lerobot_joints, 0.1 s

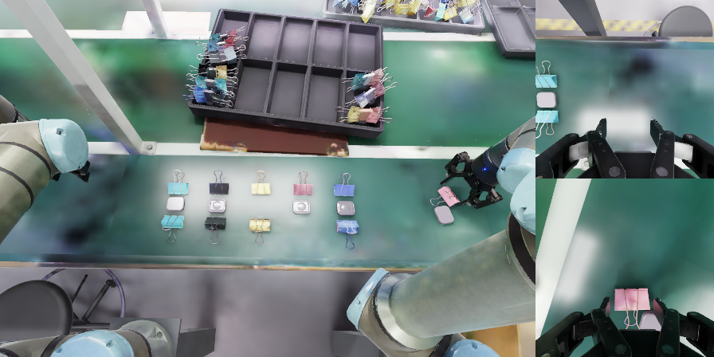R joints 47 -81 127 -129 -86 204, 400 -468 30, -5 13 -99, -91 -41 0, 65. L joints 97 -97 124 -118 -91 8, 376 487 142, 0 0 -100, 0 100 0, 65. Camera 81 18 777, 43 1 -90, 2 -100 0
{"right_j1.pos": 47.0, "right_j2.pos": -80.7, "right_j3.pos": 126.6, "right_j4.pos": -129.0, "right_j5.pos": -86.4, "right_j6.pos": 203.8, "right_grip.pos": 74, "left_j1.pos": 97.3, "left_j2.pos": -97.0, "left_j3.pos": 124.2, "left_j4.pos": -117.8, "left_j5.pos": -90.6, "left_j6.pos": 7.9, "left_grip.pos": 74}

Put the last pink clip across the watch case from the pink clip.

{"right_j1.pos": 47.0, "right_j2.pos": -80.3, "right_j3.pos": 126.7, "right_j4.pos": -129.5, "right_j5.pos": -86.4, "right_j6.pos": 203.8, "right_grip.pos": 74, "left_j1.pos": 97.3, "left_j2.pos": -97.0, "left_j3.pos": 124.2, "left_j4.pos": -117.8, "left_j5.pos": -90.6, "left_j6.pos": 7.9, "left_grip.pos": 75}
